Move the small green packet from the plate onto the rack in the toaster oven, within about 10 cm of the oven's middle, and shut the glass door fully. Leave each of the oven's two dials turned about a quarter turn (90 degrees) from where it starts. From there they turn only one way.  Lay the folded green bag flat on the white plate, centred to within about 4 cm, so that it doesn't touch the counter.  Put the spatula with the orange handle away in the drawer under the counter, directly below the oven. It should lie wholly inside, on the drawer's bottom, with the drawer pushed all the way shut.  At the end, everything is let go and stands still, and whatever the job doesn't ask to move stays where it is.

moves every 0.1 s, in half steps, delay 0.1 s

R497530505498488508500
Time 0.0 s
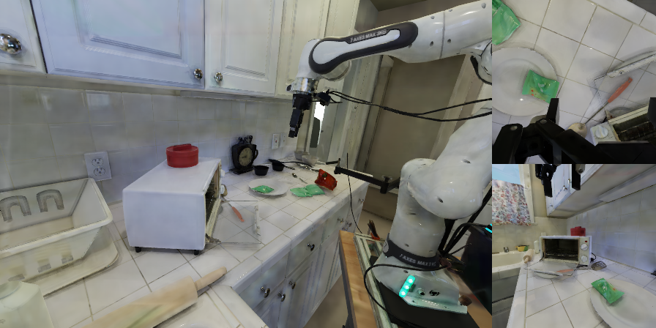C518 R551534445487599494463490408088e650466370

R493558513498476514500
R493560513498476516500
R492574514495472519500
R488580513496468522500
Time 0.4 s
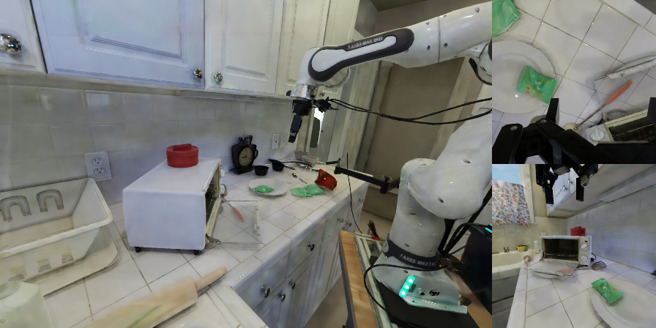C518 R551541447484598493472488405088e650466371

R487566509497472520500
R487572511496470522500
R482576512496466524500
R484560512497470520500
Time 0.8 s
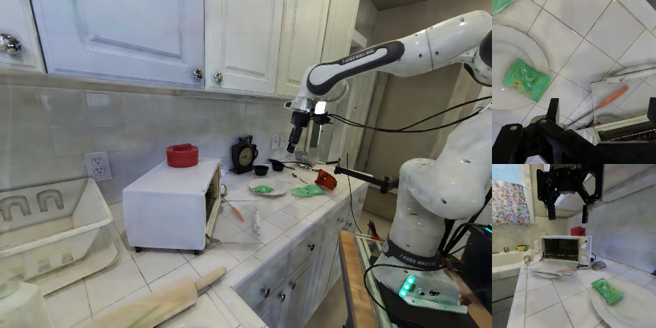C518 R550552449477597488488485402088e649466374

R485568519499468520500
R479572524498464524500
R482556520499472520500
R482562530499470520500
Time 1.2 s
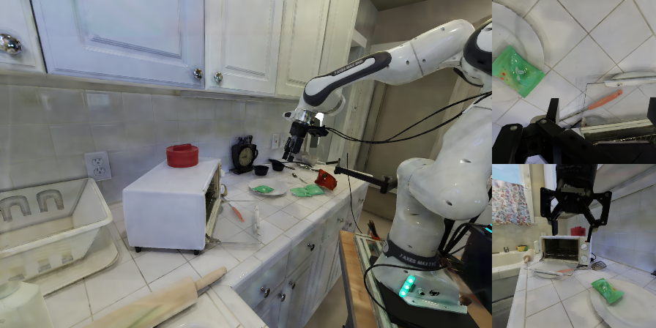C518 R548562451470594481505482402088e646465379

R476564537498466522500
R468568551499460527500
R466570567499458527500
R461564585502458525500
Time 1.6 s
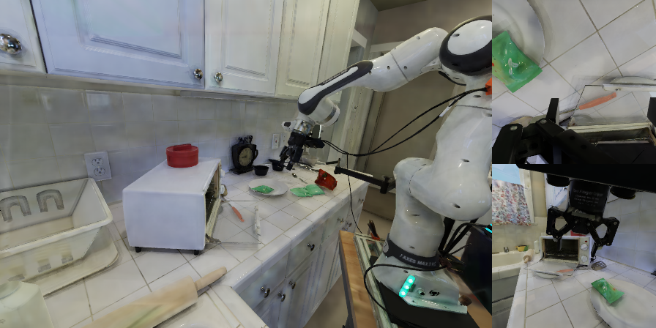C518 R546572454462588473524481405088e637465385

R457558592503456521500
R465540578505466514500
R462536583505464512500
R459532584502462515500
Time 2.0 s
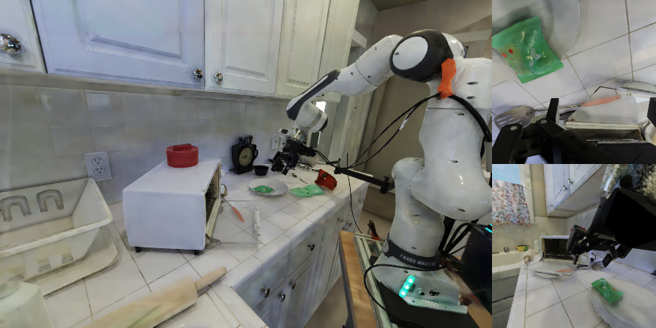C518 R542580463457583465543485411088e615468391

R468522574500468515500
R468534581500468515500
R465540578500468516500
R463536569498470516500
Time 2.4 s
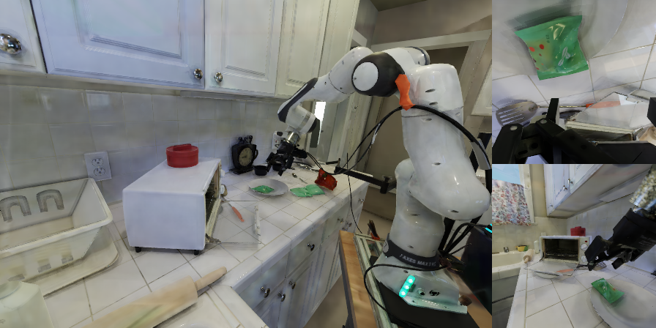C518 R537584472457580459557489419088e598476398

R468544551499476512500
R472544534498484508500
R475540518498488506500
R477530510498492506500
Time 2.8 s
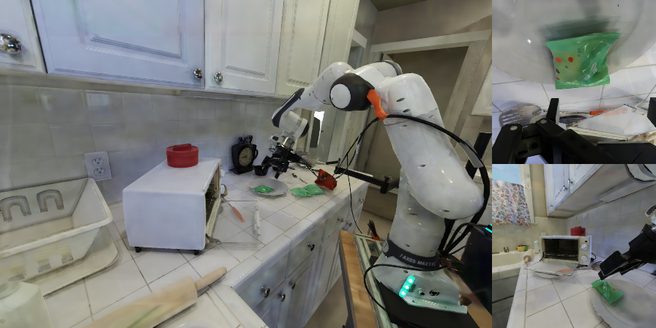C518 R534591478458578454565491425088e589484406

R479520509498494506500
R483514510500496508500
R487510511500496508500
R489510511500496508500
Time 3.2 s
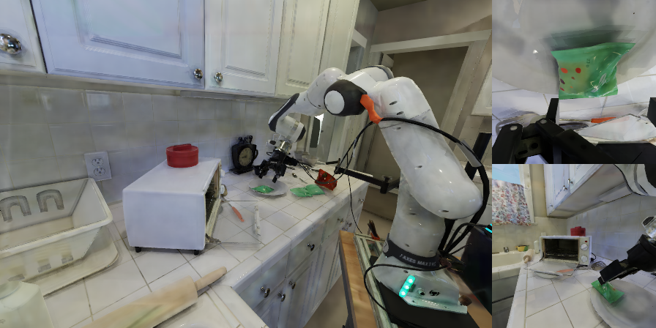C518 R532596478459578453567491427088e586487407

R487512511498498506500
R487512509498498506500
R487506509498498506500
R489502510500498506500
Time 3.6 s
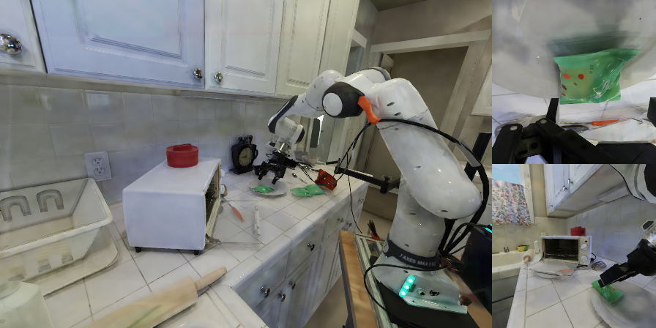C518 R532598478459577452568491427088e585489408

R491496510500498506500
R491494510
R491494510
R491494510
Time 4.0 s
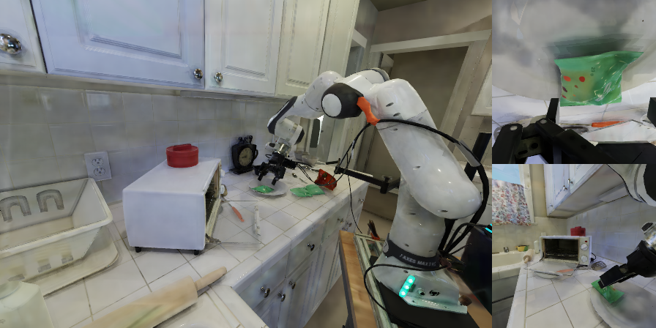C518 R531599478459577452568491427088e585489409

R494496509
R497498505
hold
hold
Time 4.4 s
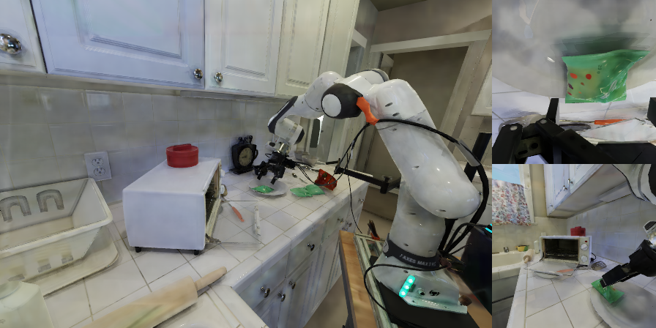C518 R530598479457577452569493428088e586489410

hold
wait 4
R496520493
R492542483
R490562483
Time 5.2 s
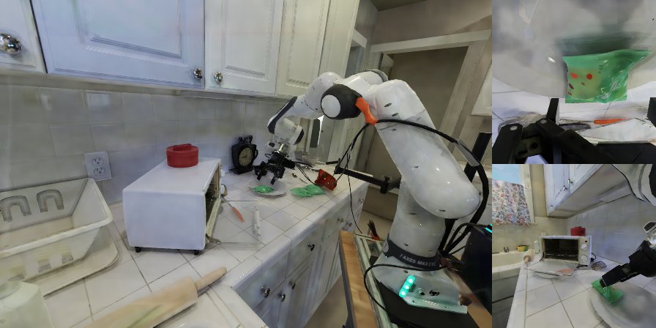C518 R530599479457576451569493428088e585490410

R491576485
R498560493
R502538499
R505516503
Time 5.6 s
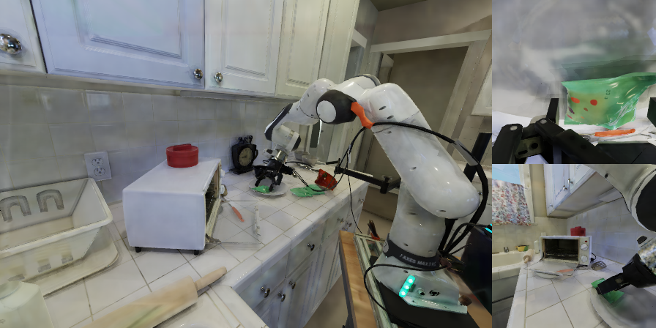C518 R528608476458575450570492429088e582494411

R505506505
R504506501
R501502496
R502502494501502498460
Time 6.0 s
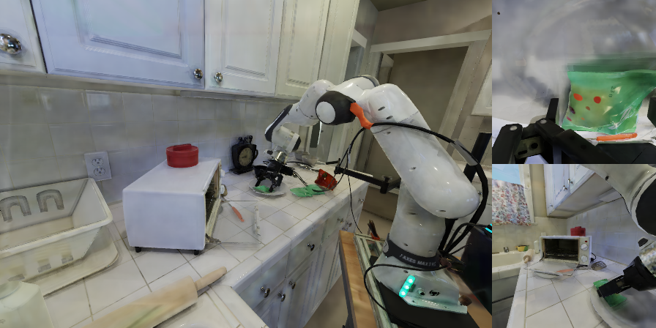C518 R528609477457576451569493428088e582494412

R502502494500502500460
R502502492500500500460
R503506488499500498460
R503506488499500498460
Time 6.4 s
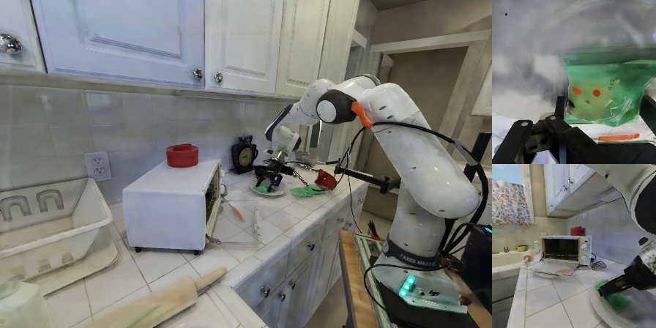C518 R528608478457577453568494427076e582493411

R503506490499500498460
R502506492
R502506494
R502506494
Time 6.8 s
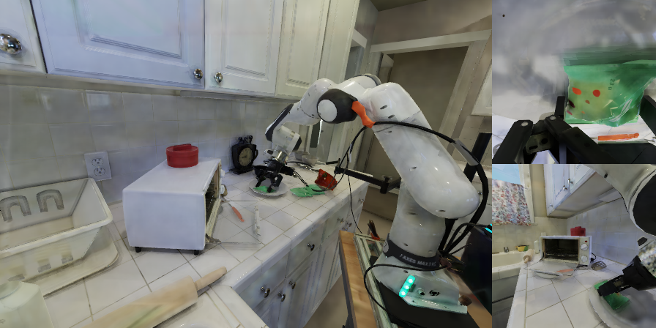C518 R528608477456576452568494427076e583493411

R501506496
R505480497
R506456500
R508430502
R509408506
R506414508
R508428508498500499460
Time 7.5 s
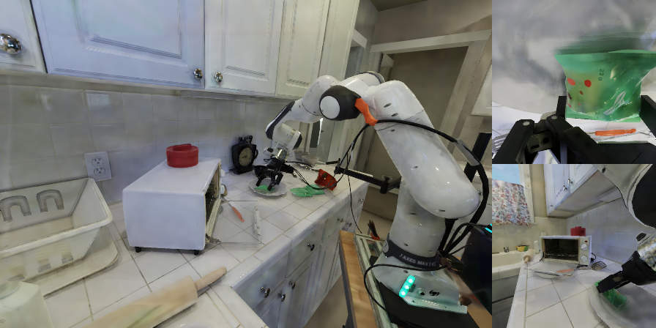C518 R528604477457577452569494428070e584491410

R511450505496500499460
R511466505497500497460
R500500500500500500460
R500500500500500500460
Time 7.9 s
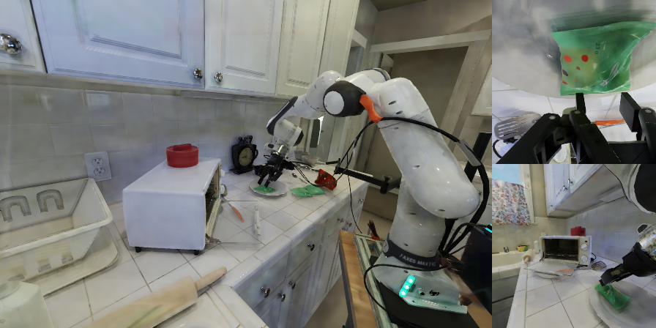C518 R528600477456576452569494428036e586488409

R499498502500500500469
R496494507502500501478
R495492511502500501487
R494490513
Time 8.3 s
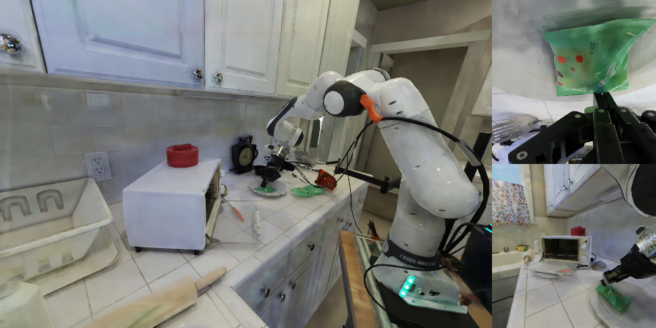C518 R529601475457576452569493428002e586488409

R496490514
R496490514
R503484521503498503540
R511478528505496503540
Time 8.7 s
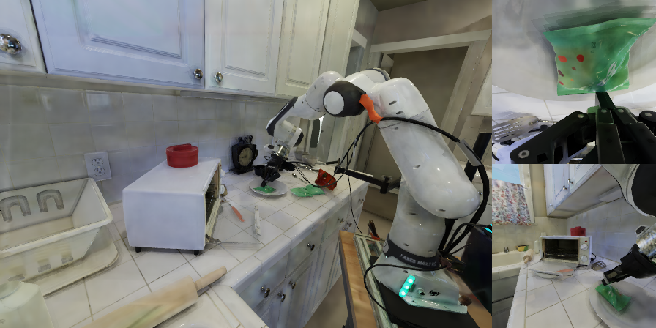C518 R529601476457576452569493428002e586488409

R517484531505496503540
R520490528505494505540
R521496524503492505540
R516500517501492504540
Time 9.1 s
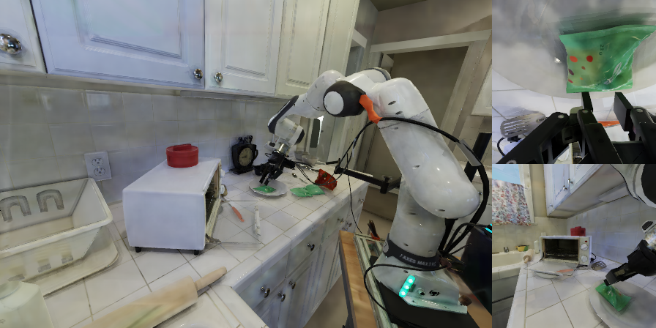C518 R530599480456577455569497427033e587488409

R515502514499492502540
R513506514499492502540
R512508516499492502533
R514512516499490502525
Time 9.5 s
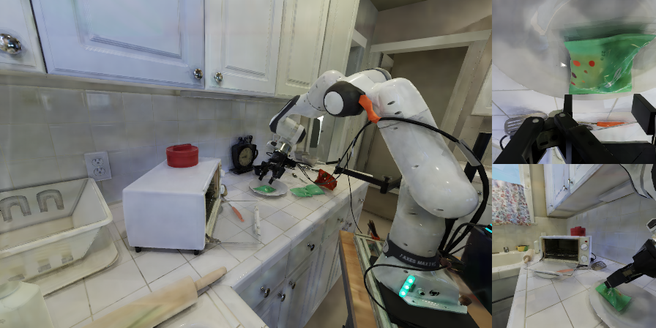C518 R531598482455577456569499428067e587488410

R514512516499492502516
R511510511498492501508
R507508506498492501500
R503508503498492501500
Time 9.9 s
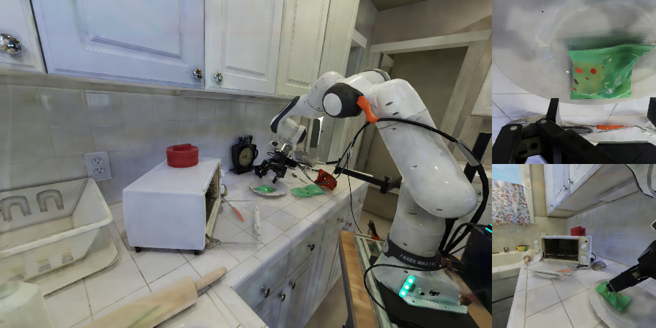C518 R533599484455577456570500428088e587489411

R504506501498492501500
R504506501498494501500
R504506501
R504506501
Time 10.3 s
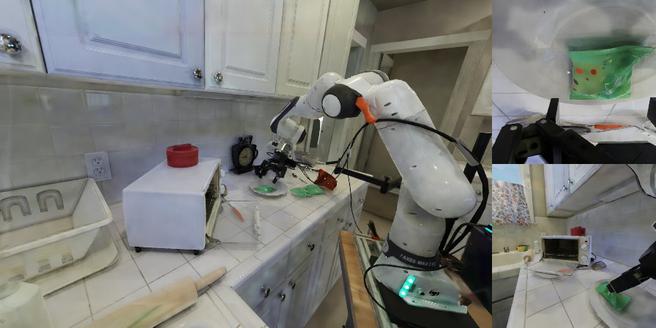C518 R533599484455577455571500430088e587490412

hold
hold
hold
hold
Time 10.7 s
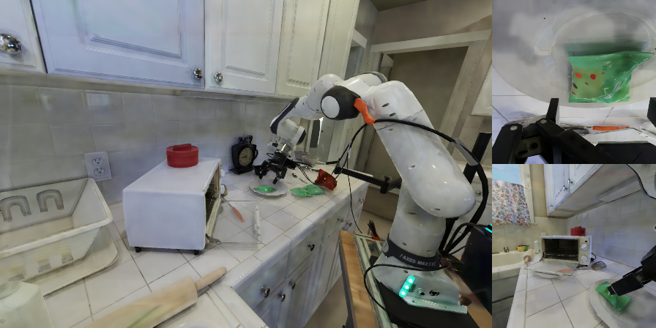C518 R533600484455577454572500430088e587491413

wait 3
R496514491499500498500
R494526484
R494528482
R496534484
R499534489
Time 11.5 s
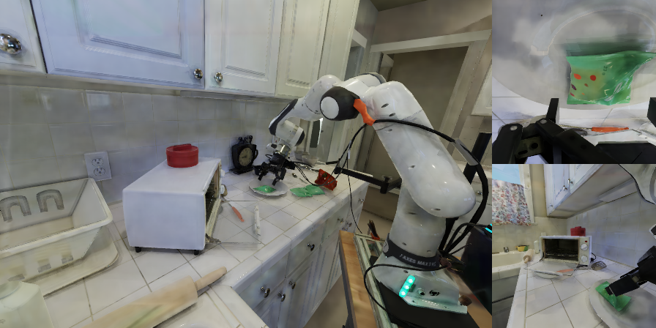C518 R532602483457576452573498431088e586492413

R498534493
R499528498
R498526499
R496524501504504501500
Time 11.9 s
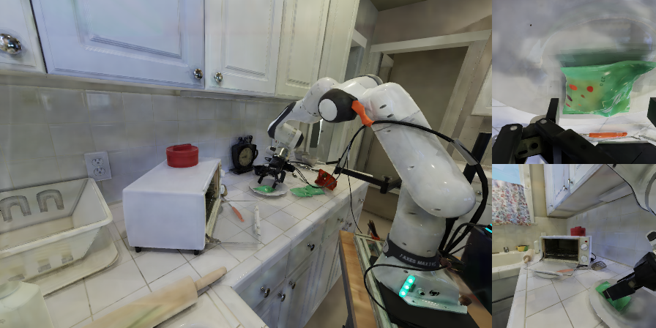C518 R532605481458576451573497432088e585493414

R496526501503506503500
R493528502503506503500
R493526502503506503500
R493518504503506503500
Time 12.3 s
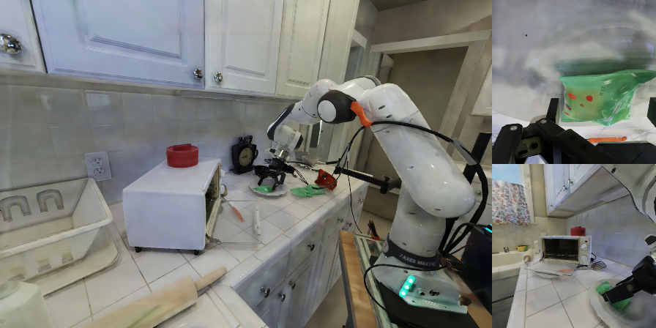C518 R532608480459577451574496432088e584494414

R493512504503506505500
R492508506505506505500
R492508506505506505500
R492506506503506505500
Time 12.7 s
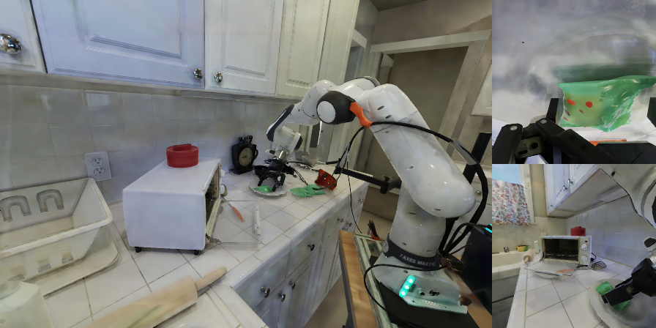C518 R532609480459577451574496432088e584494414

R495506503503506505500
R498504501501504502460
R500502500501502502460
R499498498500500500460
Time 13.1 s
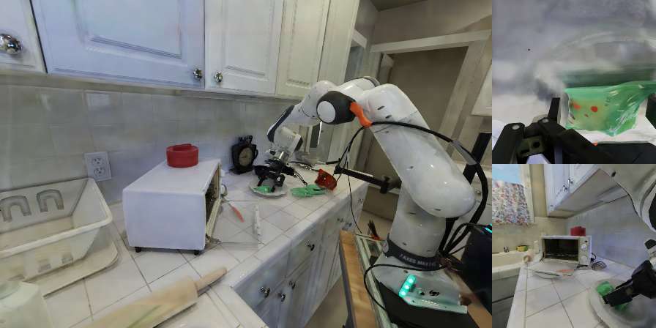C518 R532610481457577453572498431082e584494414

R499500496500500500460
R499500496500500500460
R499500496500500500460
R499500496
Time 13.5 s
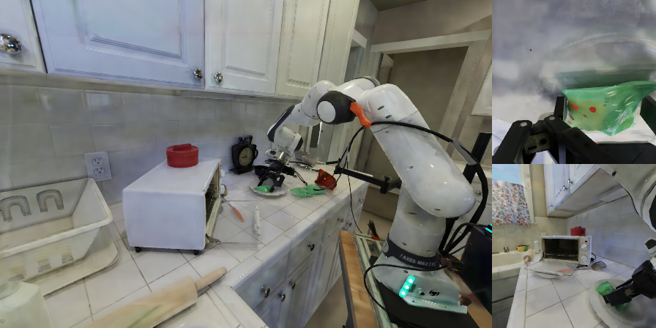C518 R532610482456577453572499430077e584494414

R499500496
R499500496
R499500496
R499500496
R499500496
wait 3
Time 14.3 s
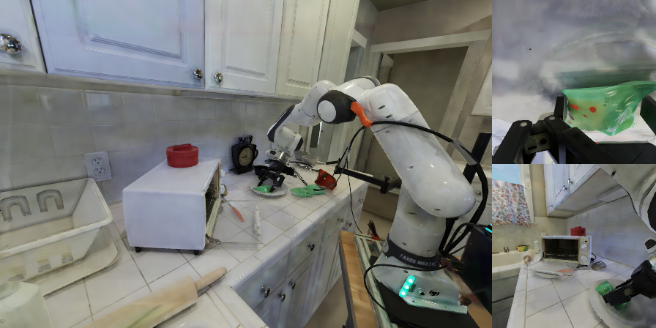C518 R531610481456577453572499430077e584494414

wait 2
R502492501
R502484501
R503464503
R505446503
R508426508
R516414510
R519428507
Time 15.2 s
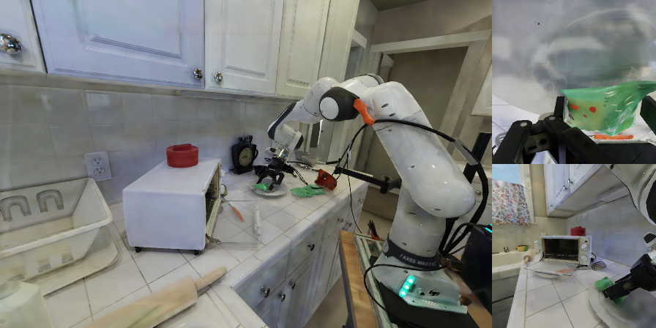C518 R530605481455576454572501431077e586492413

R520448503496502493490
R519470499496502493490
R517484498494500492490
R517488498494500492490
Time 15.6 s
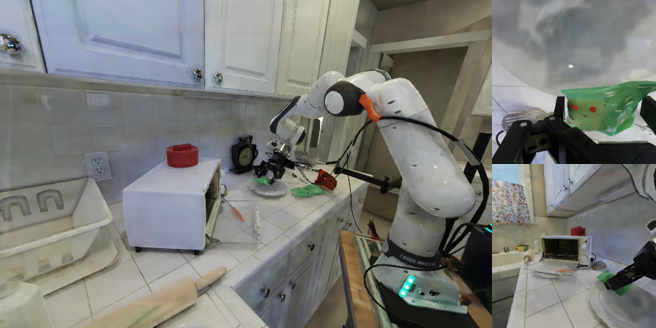C518 R530599482454576455572502430077e588489412

R516488500496500493490
R512488503498500493490
R507488506
R501490504
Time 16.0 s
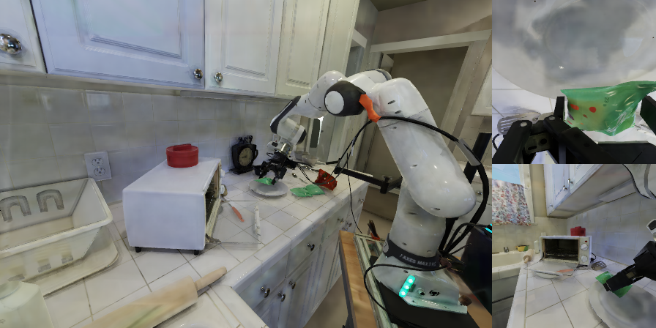C518 R533598481456577453572499430077e589488411

R497494505
R497498503
hold
R499504502
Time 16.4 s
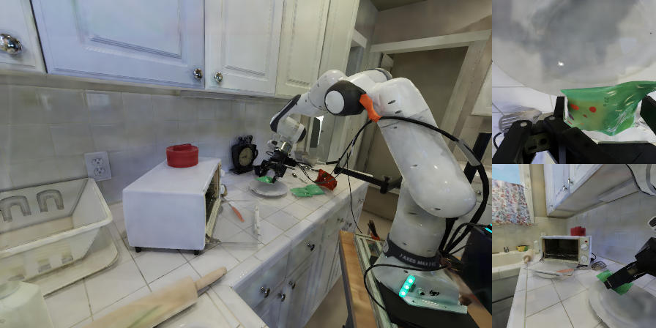C518 R532597482456577453572499430077e589488411

R499504502
R499504502
R499504502
R499504502
R499504502
R499504502
R499504502
R483494477499506502490
R469484454497514505490
R454474432496520507490
R459474437497520510490
R456466431499522512490
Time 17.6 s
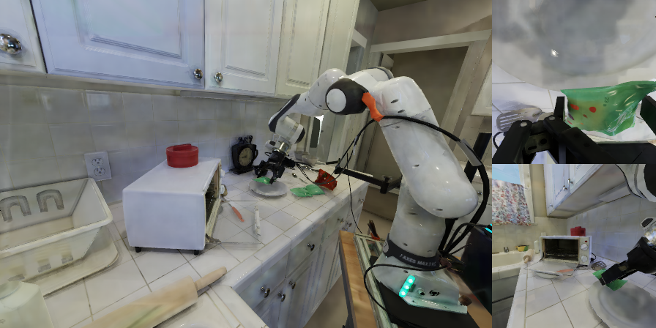C518 R529596477455576453570497428077e589486409

R456460424498526514490
R452458417498530514490
R463462428499524512490
R463462422499524512490
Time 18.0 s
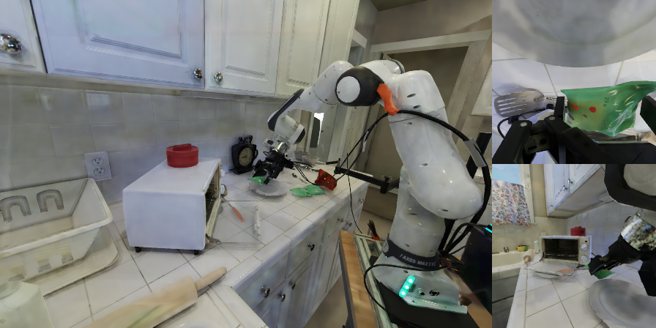C518 R522593469449575457564498423077e592481402

R461462421496526514490
R456460414496530515490
R469466428497524512490
R468468425497524512490
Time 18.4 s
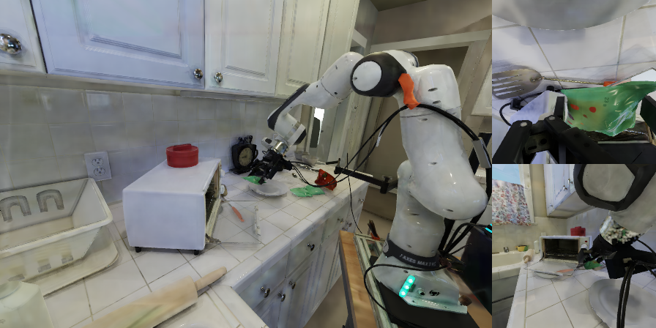C518 R514589459443572461556500417077e597475396

R465468422497526512490
R458468417497530512490
R471474428497524510490
R470478426497524510490
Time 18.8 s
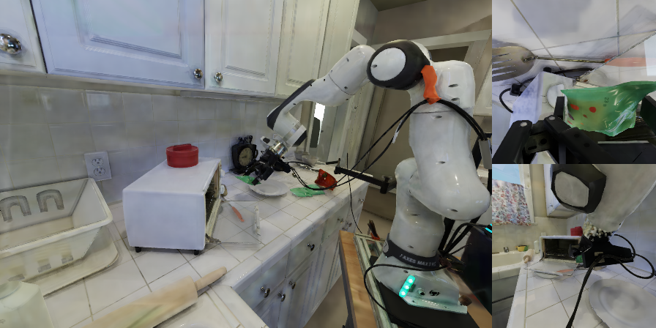C518 R507585450436569466548501412077e602472391

R467480427497526510490
R460484423497528512490
R474488435498522508490
R472494435496522507490
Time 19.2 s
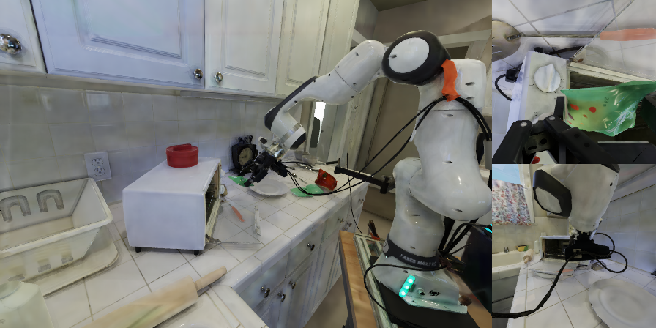C518 R499583440430565471539502408077e605469387

R469498438498524508490
R460500432498528508490
R475504444501520504490
R474506443501520504490
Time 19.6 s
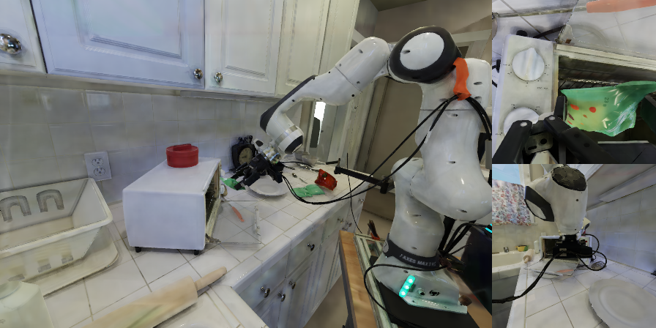C518 R491583431425561477529500404077e605469384

R469508446502520507490
R461512444502522507490
R474516456503518503490
R461522467504514499490
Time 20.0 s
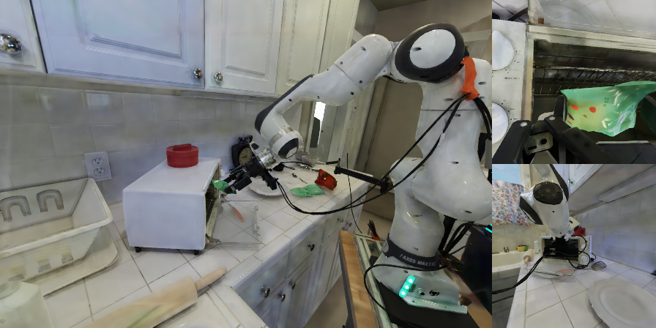C518 R483582421420557482520498402077e603469381

R445524481506512500490
R427526487506512500490
R442528493507510498490
R442534499507508496490
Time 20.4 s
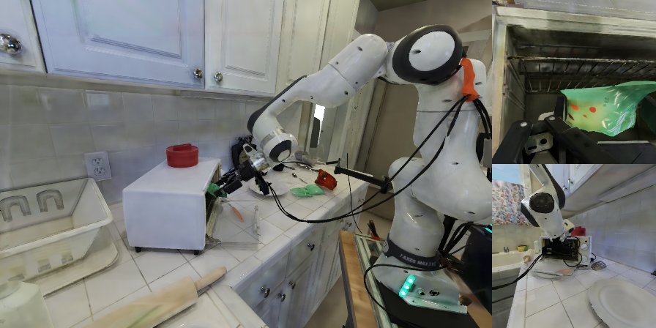C518 R474582416418555485516497401077e599471380

R449534505508506494490
R450532510507506496490
R456530511505508495490
R463528509505508495490
